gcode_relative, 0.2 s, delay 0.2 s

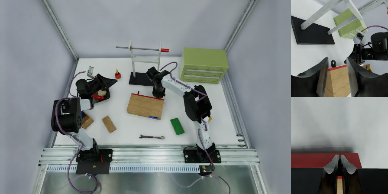R 366 -69 55, 30 -8 -95, -22 -98 1, 7. L 407 211 175, 74 -68 -2, -38 -43 82, 36. Camera -174 2 951, 51 1 -86, 1 -100 -1

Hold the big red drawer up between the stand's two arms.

T1 G91 G1 X-9.2 Y1.4 Z10.5 A-1.2 B-5.2 C0.1 S0.0
T2 G91 G1 X0.0 Y0.0 Z0.0 A0.0 B0.0 C0.0 S34.3
